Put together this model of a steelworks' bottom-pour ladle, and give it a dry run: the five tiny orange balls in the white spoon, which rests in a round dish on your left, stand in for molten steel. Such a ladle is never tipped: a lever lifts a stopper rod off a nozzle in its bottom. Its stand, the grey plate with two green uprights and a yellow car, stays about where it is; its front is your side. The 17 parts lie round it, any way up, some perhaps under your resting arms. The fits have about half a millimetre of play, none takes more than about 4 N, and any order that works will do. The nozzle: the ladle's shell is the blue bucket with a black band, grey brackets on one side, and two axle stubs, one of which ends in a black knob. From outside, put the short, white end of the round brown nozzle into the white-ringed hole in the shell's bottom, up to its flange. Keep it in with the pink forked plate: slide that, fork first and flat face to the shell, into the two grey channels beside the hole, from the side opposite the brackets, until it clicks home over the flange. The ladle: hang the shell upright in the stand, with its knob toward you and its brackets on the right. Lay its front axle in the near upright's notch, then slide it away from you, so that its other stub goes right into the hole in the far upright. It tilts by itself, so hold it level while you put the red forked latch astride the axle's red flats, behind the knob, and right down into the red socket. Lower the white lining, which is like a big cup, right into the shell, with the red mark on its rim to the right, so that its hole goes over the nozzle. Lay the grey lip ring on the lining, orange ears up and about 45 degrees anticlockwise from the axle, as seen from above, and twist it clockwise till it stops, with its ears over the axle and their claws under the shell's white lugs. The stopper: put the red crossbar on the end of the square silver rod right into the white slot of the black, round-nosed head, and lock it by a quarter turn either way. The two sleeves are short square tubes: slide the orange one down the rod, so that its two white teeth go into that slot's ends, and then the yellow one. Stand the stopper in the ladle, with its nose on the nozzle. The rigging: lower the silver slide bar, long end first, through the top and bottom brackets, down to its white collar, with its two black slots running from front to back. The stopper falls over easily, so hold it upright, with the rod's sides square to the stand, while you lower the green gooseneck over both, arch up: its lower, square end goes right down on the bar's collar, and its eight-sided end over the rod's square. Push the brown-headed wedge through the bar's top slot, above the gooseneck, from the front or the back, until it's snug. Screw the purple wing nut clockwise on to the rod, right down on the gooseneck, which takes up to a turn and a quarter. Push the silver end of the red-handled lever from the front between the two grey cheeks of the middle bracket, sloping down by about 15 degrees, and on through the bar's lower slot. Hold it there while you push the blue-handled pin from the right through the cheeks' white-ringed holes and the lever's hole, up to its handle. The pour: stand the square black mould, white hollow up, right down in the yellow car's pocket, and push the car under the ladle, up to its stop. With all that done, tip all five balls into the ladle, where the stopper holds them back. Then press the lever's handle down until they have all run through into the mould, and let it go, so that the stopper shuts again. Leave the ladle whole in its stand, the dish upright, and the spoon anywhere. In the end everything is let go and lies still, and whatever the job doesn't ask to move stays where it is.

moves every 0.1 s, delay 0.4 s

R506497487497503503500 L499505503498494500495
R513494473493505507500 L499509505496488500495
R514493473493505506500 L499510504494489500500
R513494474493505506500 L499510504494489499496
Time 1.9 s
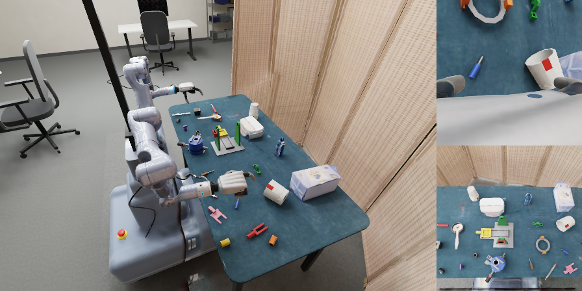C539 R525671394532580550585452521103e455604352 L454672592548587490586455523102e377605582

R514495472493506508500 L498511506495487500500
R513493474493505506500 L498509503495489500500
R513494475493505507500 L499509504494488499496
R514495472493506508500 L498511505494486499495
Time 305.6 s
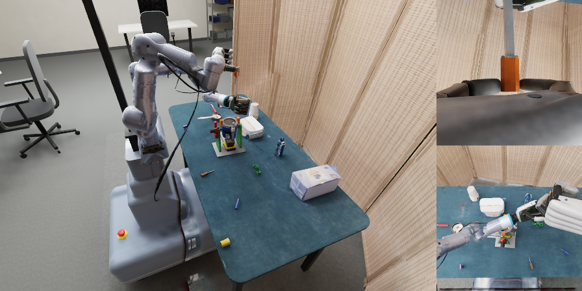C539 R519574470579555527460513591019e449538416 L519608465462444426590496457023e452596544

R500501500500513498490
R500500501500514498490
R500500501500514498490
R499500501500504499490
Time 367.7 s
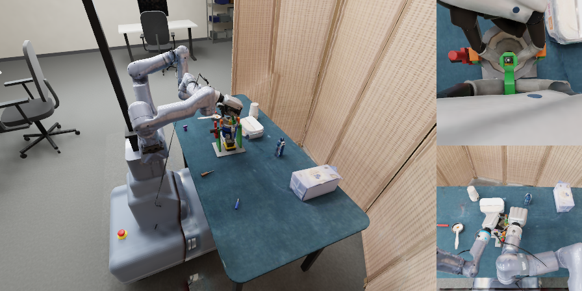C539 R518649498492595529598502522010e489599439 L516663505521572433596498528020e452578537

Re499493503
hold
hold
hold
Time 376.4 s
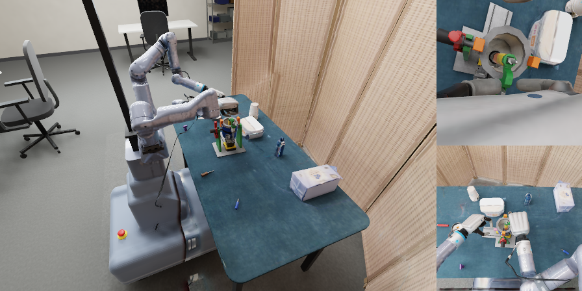C539 R515646497513590540578465553017e493597429 L496655522501577437600495495025e429568565

R495506495500491492500 L480516514505511497500
R496506493499491491505 L480515512505511497496
R495507491499490489505e502514484 L477516513504514497500
R495507492499492491500e502514482 L479516512504512498500
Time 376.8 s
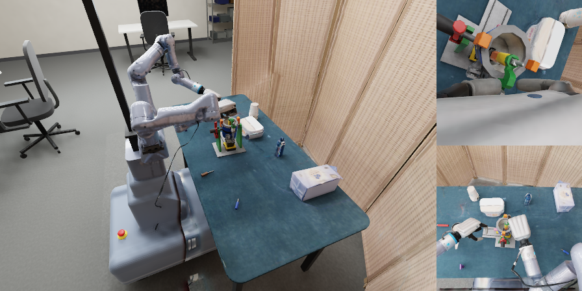C539 R514648496521587544564454562017e493600427 L487660527492581442597492475025e424572571

R494508491498492492500 L480515511505512497500
R492510489498490491500 L477517512505513497500
R493509489498491492500 L479516512504511498500
R492510487497491492505e500509481 L479517511504512497500
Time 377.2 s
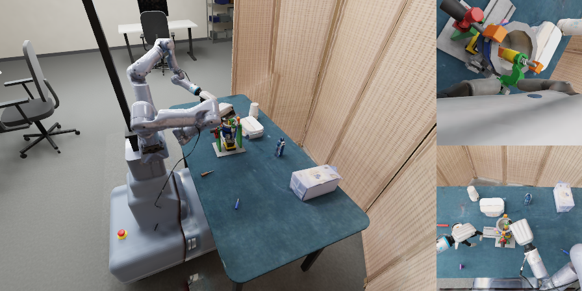C539 R512650493527584547548446569019e494604423 L478667533485585450591492459025e423578574

R490512485496491491505e499511476 L476519513504513497500
R491513485496492491500 L477519512504512498500
R488514485496492492505 L478519511504511497500
R486517482494491491500 L476520512505512497500
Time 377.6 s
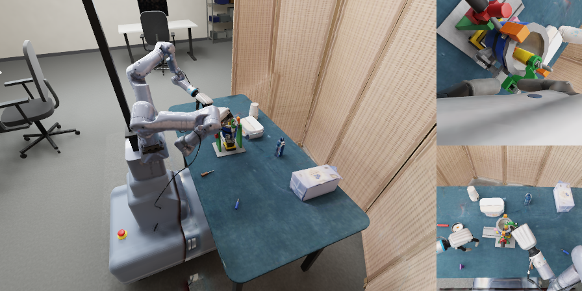C539 R510653489531582548532443576019e494607418 L470673537480589458582492443025e422584576

R486517482494492492500e497510481 L476521512505512498500
R486519482494492492500e496511478 L477520511505512497500
R485522481493492492500 L476521511505513497500
R485521481493492492500 L476520511504512498500
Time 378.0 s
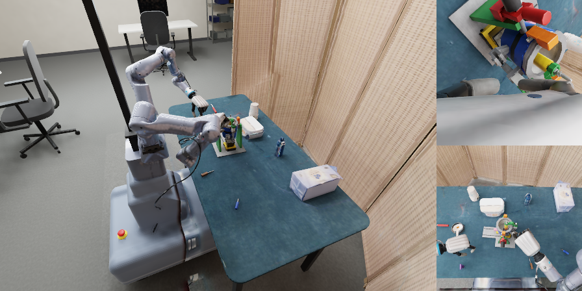C539 R506659483536580547515445582022e494611411 L460681542477592468571493430025e421592577

R483522481493492493500 L477520512505512497500
R483524480493492493500 L475521512505513497500
R484523482493492494500e494508484 L476519511505512498500
R484523482492492494500e494506483 L487511505502506499500
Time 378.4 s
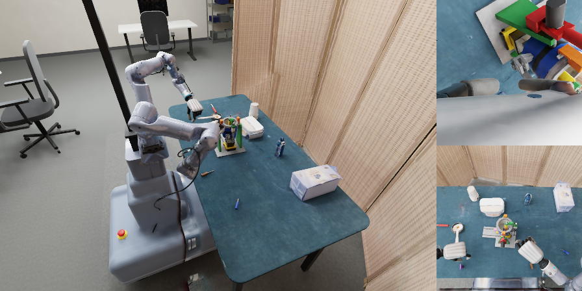C539 R500668474542579544497453588022e492616404 L449691548476595480556497417025e420601578

R484525480491491493500 L497503501
R484524481492492494500
R484524482492492495500
R483526481491491496500
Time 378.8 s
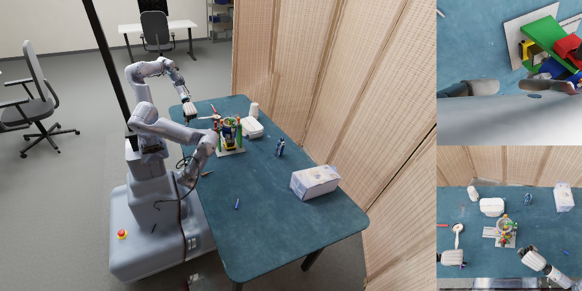C539 R494676467545579541485461591022e491619400 L441698552476597489544501410025e418607578

R484526481492491496500
R484525481492491496500
R482526480491490496500
R483524481492491497500
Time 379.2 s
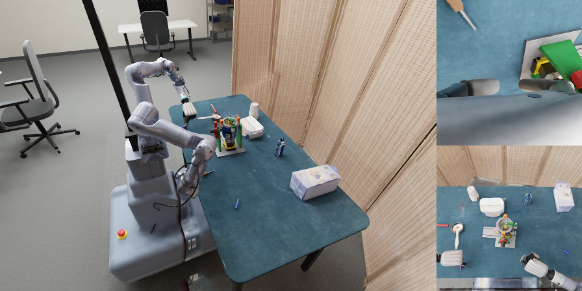C539 R489685460548579538471474592022e489622396 L440698552476596489543501410025e418608578

R489515488495495498500
R491512490496496498500
R490513490496495499500
R490513490496495499500
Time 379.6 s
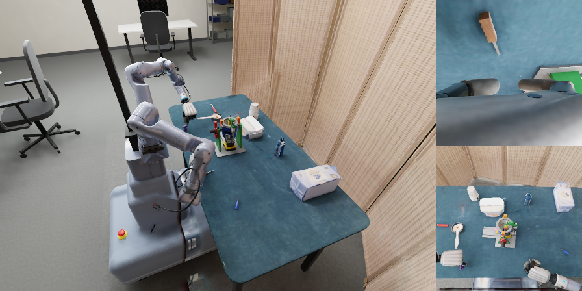C539 R483695452548580535458487590022e488624395 L441698552476597489543501410025e418608578

R492510492496496499500
R493509493497497500500
R494507494498498500500
R495506495498498500500
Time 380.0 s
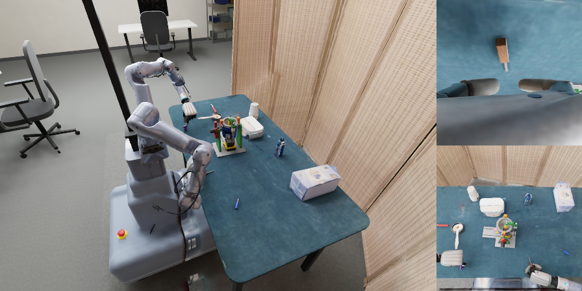C539 R479700448549581533452493587022e487626394 L441698552476597489543500410025e418608578

R495506495498498500500
R495507495498498499500
R494507495498497500500
R496504497
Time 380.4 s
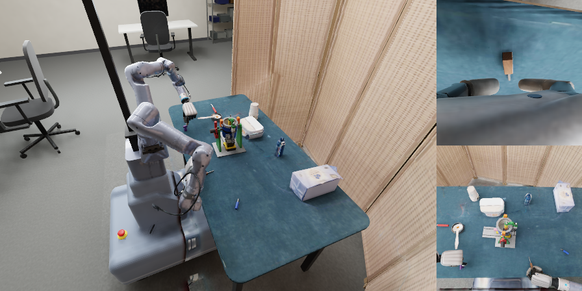C539 R477703445548581532449497586022e486627394 L441698552476597489543500410025e418608578

R498501499
R498501499
R498501499
R498501499
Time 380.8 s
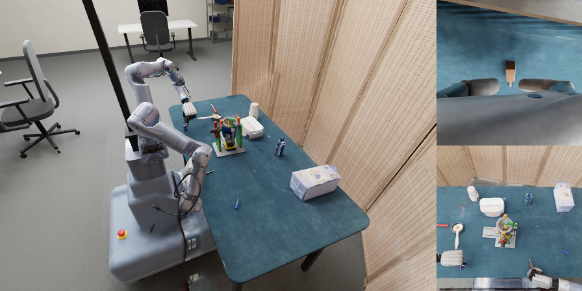C539 R476705444548582532446499584022e486627394 L441698552476597489543500410025e418608578

R498501499
hold
hold
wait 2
L498506499
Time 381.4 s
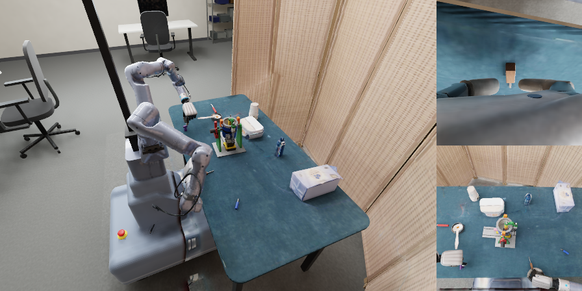C539 R476706444548582532446499584023e486627394 L441698552476597489543500410025e418609578

L497511499
L497511499
L498509499
L498508499
L498507499
L498507499
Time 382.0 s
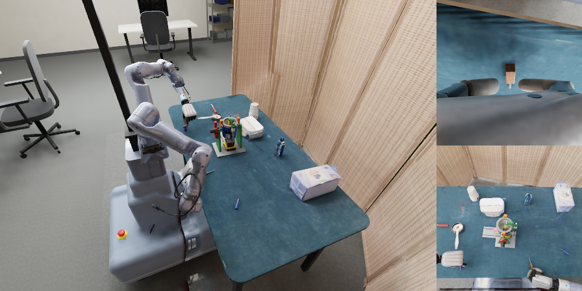C539 R476706444548582532446499584023e486628394 L440701551476597489543501410025e417611577

L498507499
L498506499
L500502499
L500500500
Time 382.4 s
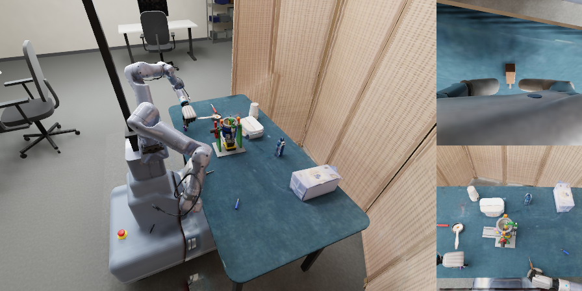C539 R476706444548582532446499584023e486628394 L439704551476597489543501410025e416615577

L500500500500500500486
L500500500500500500486
L500500500500500500495
hold
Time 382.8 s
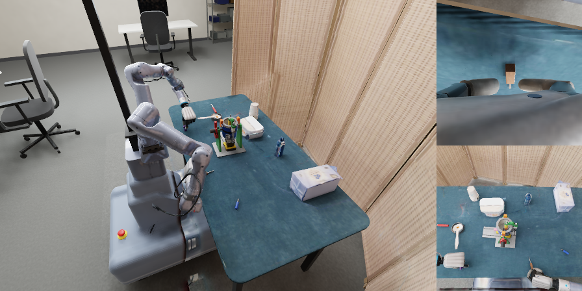C539 R476706443548582532446499584023e486628394 L439706551476597489543500410025e415617576

hold
hold
hold
hold
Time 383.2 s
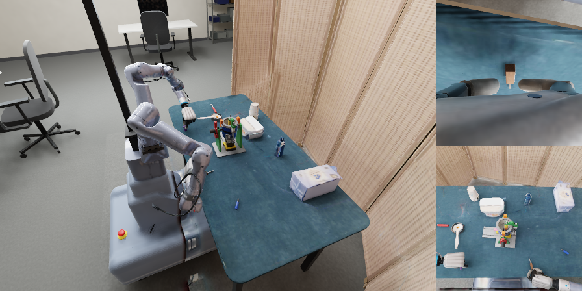C539 R476706443548582532446499584023e486628394 L439706551476597489543500410014e415617576

hold
hold
hold
hold
L500500500500500500488
L500500500500500500488
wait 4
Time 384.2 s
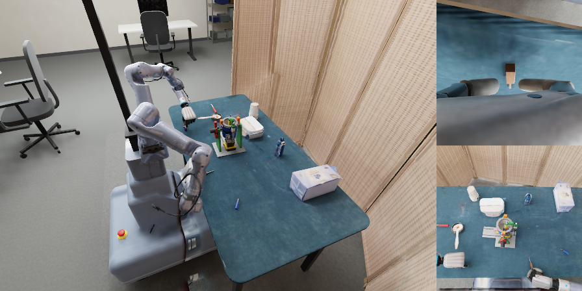C539 R476706443548582532446499584023e486628394 L439706551476597489543500410009e415616577

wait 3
L501487500
L502473500
L516465493502493501497
L528464484502487502497
L521478488501491501497
L507493497
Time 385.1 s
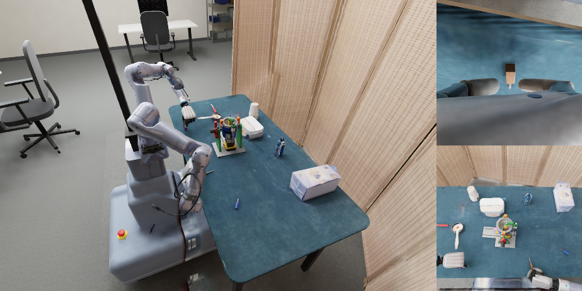C539 R476706443548582532446499584023e486628394 L439702550477597488543500410009e417612577

L499501501
hold
L501500500e500500500
L508498500501499498497e501499499
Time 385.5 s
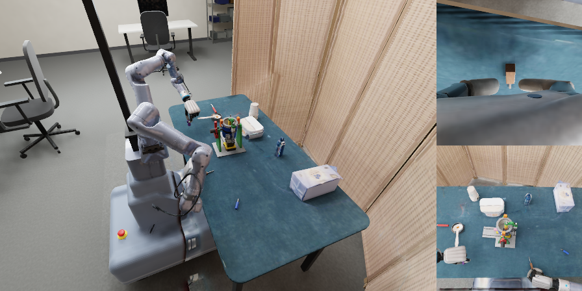C539 R476706443548582532446499584023e486628394 L447691546477596487553501416009e421596578

L518495500501498495497e503497498
L528492500501496493497e504496498
L536488500501494492497e505494497
L544484500501493490497e507492496
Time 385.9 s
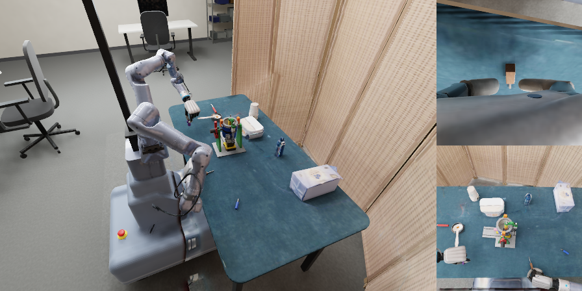C539 R476706443548582532446499584023e486628394 L447691546477597488554502416009e421595578

L550481501501492488497e507491495
L554477501501491488497e508490494
L557472501501490487497e509487493
L560467501501488486497e509486493
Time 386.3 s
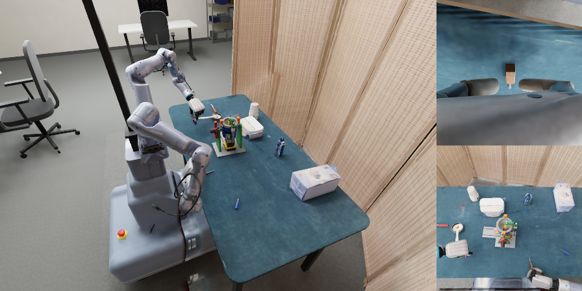C539 R476706443548582532446499584023e486628394 L459687547488599488559498419009e423593577

L560464502500487487497e509485492
L558461502499487488497e509484491
L557458502499486488497e509484490
L553457502498485489497e508483489
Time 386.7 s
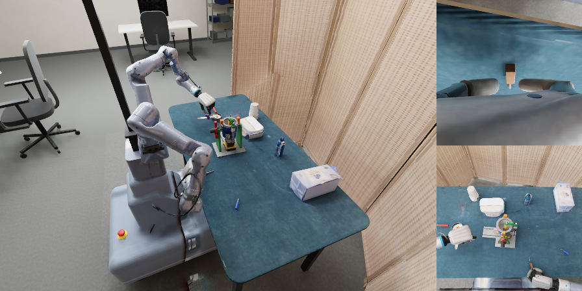C539 R476706443548582532446499584023e486628394 L482677548508599491568488428009e426589574

L549456502497485490497e508483488
L544457501497485491497e507482488
L539459500496485493497e506482487
L533463498494486495497e505481486
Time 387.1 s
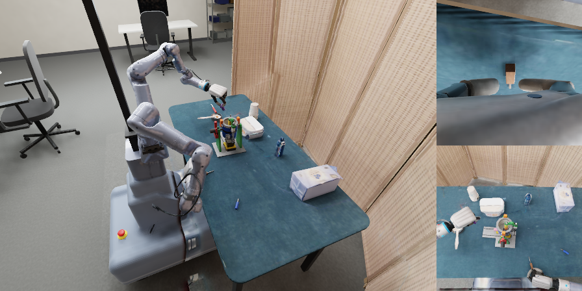C539 R476706443548582532446499584023e486628394 L506661550527596494577475442009e430582570

L527466496494486497497e505481486
L521471493494487499497e503481486
L516476490493488501497e502481485
L511481487492489503497e501482485
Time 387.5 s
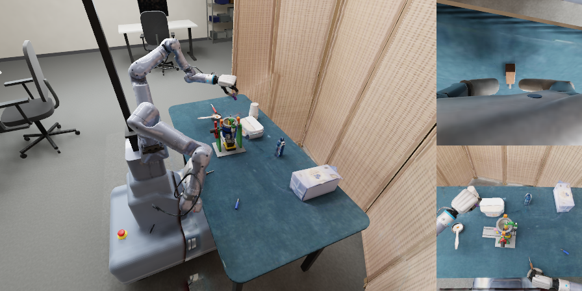C539 R476706443548582532446499584023e486628394 L523644551539592498584463461009e433575565

L505486483492491504497e500482486
L500491480492492506497e499483486
L496495477493493507497e498483486
L492498474493495508497e497484486
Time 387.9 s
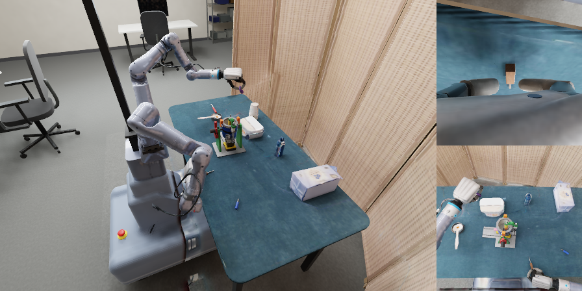C539 R476706443548582532446499584023e486628394 L531633548541591498589459480009e434567559

L487502472493496509497e496484487
L484504471493497510497e495485488
L481506469493498510497e495486488
L479507470495500510497e495488489
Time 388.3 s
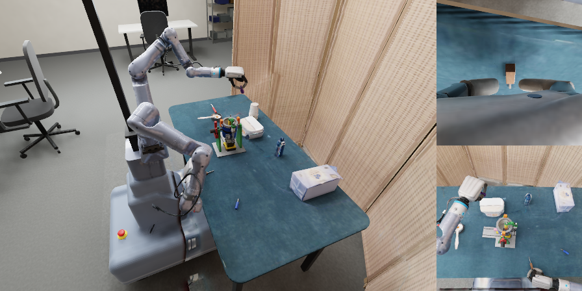C539 R476706443548582532446499584023e486628394 L531630540534594493594466494009e434560554

L478508470496500510497e495489490
L478507472496501509497e495490491
L477508473496501509497e495491492
L478507477497501508497e495492493
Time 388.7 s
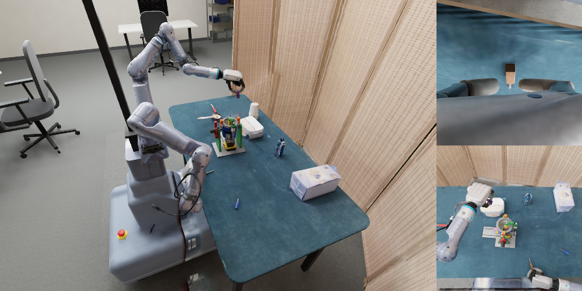C539 R476706443548582532446499584023e486628394 L525632529521597486598479501009e432554548

L480506478497502507497e495493494
L483505483498502506497e496494495
L486504486498501505497e497496497
L489503490499501503497e498497498
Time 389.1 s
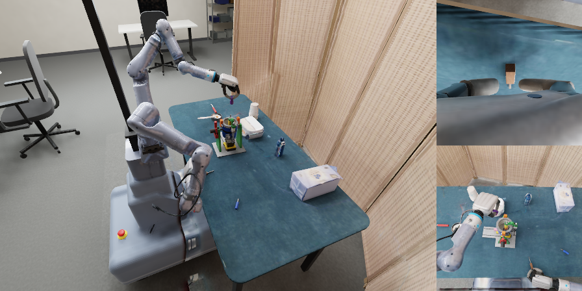C539 R476706443548582532446499584023e486628394 L516635518508598481600492501009e430550545

L493502493e498498498
L497500497e499499499
hold
hold
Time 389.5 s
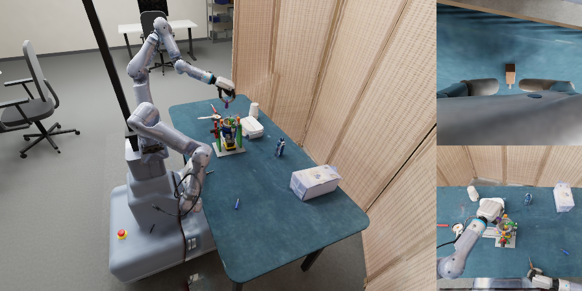C539 R476706443548582532446499584023e486628394 L510637512500598478600500499009e429548543

hold
hold
L508498493499496500497
L515497488499493499497
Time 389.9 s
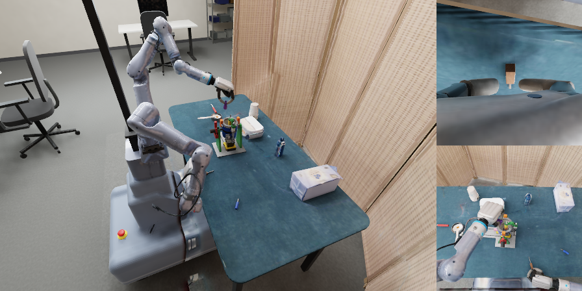C539 R476706443548582532446499584023e486628394 L508637510499597478600500498009e430548541

L516497486499493498497
L512499490500494498497
L509499492500495498497
L505500495500497499497
L503503498
L502506499
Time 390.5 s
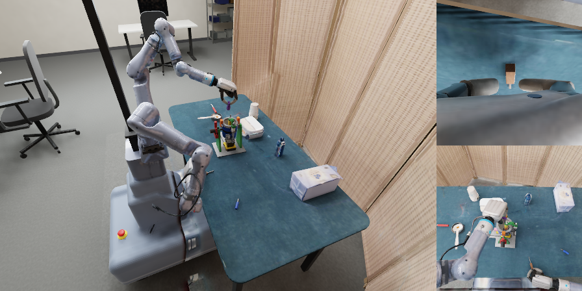C539 R476706443548582532446499584023e486628394 L513636506503597477600499507009e433548536

L502508499
L502508500
L502507500500499500497
L502506500
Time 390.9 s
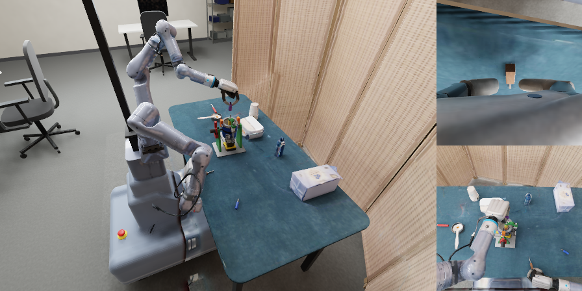C539 R476706443548582532446499584023e486628394 L515637504505597477599497510009e435550532

L501503500
hold
hold
hold
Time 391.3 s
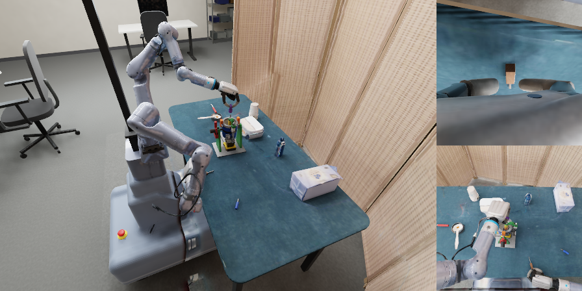C539 R476706443548582532446499584023e486628394 L516640504505597477599498511009e437551531

L501503500500502499497
L500506500501504498497
L499508500502504499497
L499506500501504500497
L499503500500503500497
L499503500500500500497
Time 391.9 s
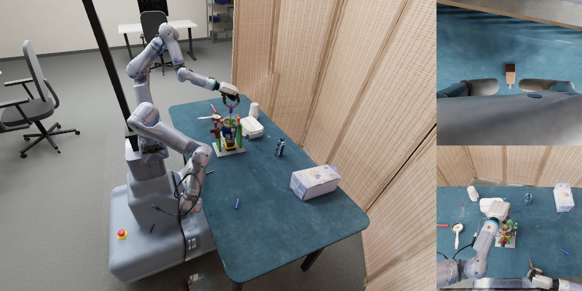C539 R476706443548582532446499584023e486628394 L516641504506597477599496509009e438552531

L499502500501498500497
L500502500501495500497
L501502500500493500497
L500502500500494500497
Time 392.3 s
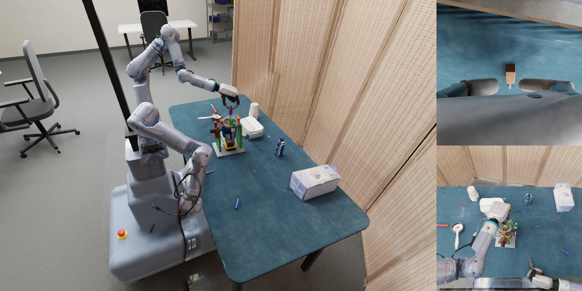C539 R476706443548582532446499584023e486628394 L516642504506597478600495505009e440554533

L500502499500496500497
L500502499500500500497
L500502499500503500497
L499502499500506500497
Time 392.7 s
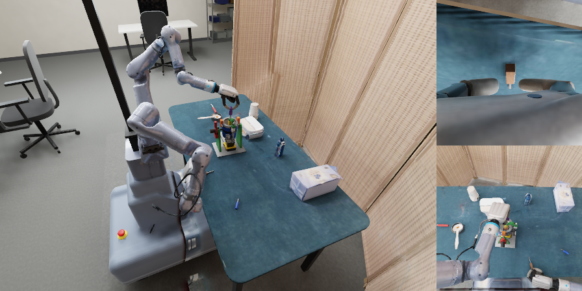C539 R476706443548582532446499584023e486628394 L516643504507597479599495512009e441555529

L499502500500507500497
L499503501500502501497
L499503501500498501497
L500504500500500500497
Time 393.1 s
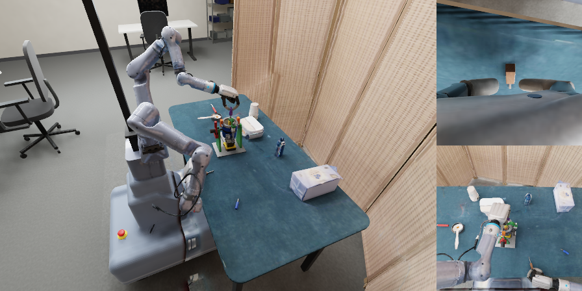C539 R476706443548582532446499584023e486628394 L516644504507597479599495511009e441555529

L500504500500502500497
L500504501500498500497
L499504500500494500497
L499502499500495500497
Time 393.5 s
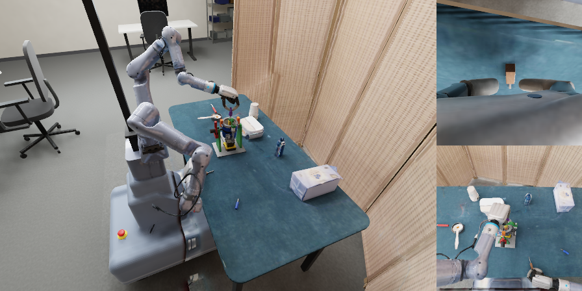C539 R476706443548582532446499584023e486628394 L516645504506597478600495509009e441556530

L500501499500497500497
L500501500500500500497
L500502499500502500497
L500502500500505500497
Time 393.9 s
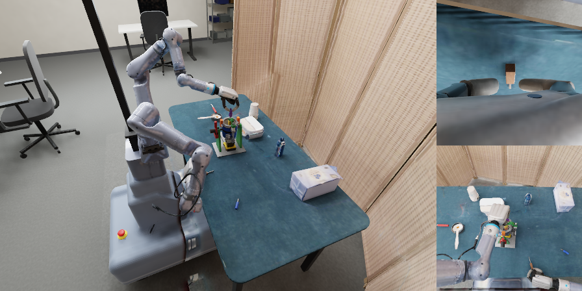C539 R476706443548582532446499584023e486628394 L516646504507597479599495512009e443557529

L499503500500507501497
L499503501500506501497
L499503500500504500497
L499502500500500500497
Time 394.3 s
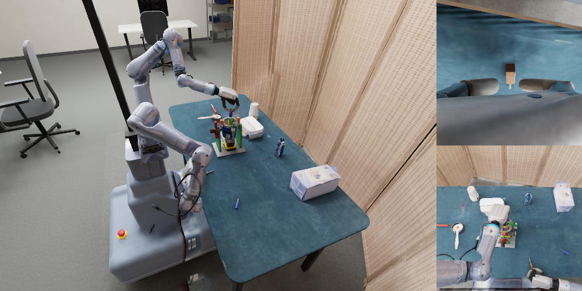C539 R476706443548582532446499584023e486628394 L516646504508597478599495512009e443557529

L499503501500498501497
L499503500500495501497
L499504500501493500497
L500500500500500500497
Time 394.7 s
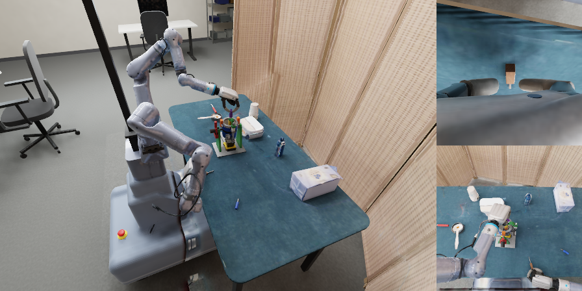C539 R476706443548582532446499584024e486628394 L516647504506597478600495505009e443558532

L500500500500500500497
hold
hold
hold
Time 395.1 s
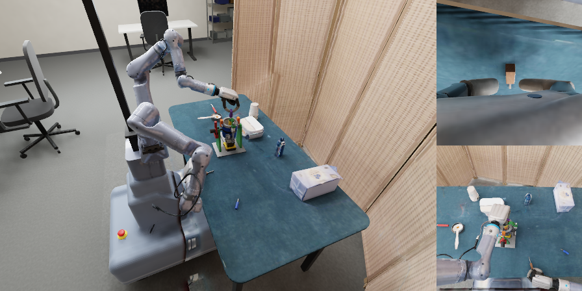C539 R476706443548582532446499584024e486628394 L516647504508597478599494511009e444558529

hold
hold
L500500500500508500497
L500500500500516500497
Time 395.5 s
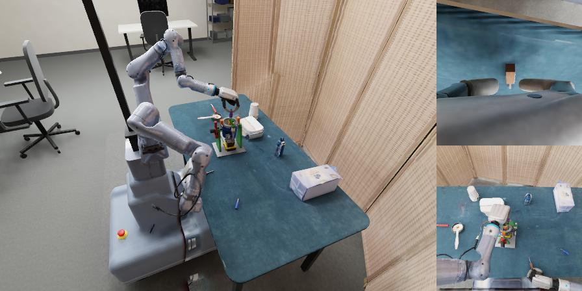C539 R476706443548582532446499584024e486628394 L516647504508597478599494511009e443558530

L499501502500519501497
L498501501500519501497
L499501502500519501497
L499500502500520501497
L499500502501520501497
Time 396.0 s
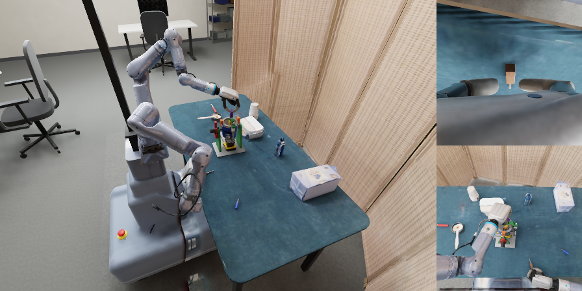C539 R476706443548582532446499584024e486628394 L517647504505597477600494497009e442559536

L499501502501519500497
L499501502501519500497
L499502502501520500497
L498504497502519501497
